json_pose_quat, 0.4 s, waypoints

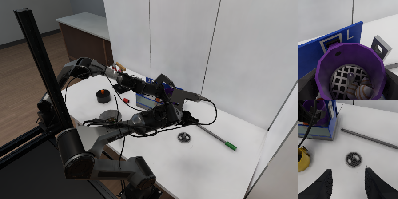R 241 -293 249, 72 19 -67, 25 -97 0, 44. L 467 -107 130, 76 -32 -57, -39 -92 0, 78. Camera -252 -534 764, 61 48 -63, 62 -78 0
{"right": {"position": [0.241, -0.293, 0.249], "rotation": [0.051, -0.906, -0.116, -0.404], "gripper": 0.044}, "left": {"position": [0.467, -0.107, 0.130], "rotation": [0.092, 0.867, -0.177, 0.457], "gripper": 0.078}}

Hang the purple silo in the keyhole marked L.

{"right": {"rotation": [0.052, -0.906, -0.116, -0.403]}, "left": {"position": [0.470, -0.107, 0.129], "rotation": [0.091, 0.868, -0.177, 0.456], "gripper": 0.036}}
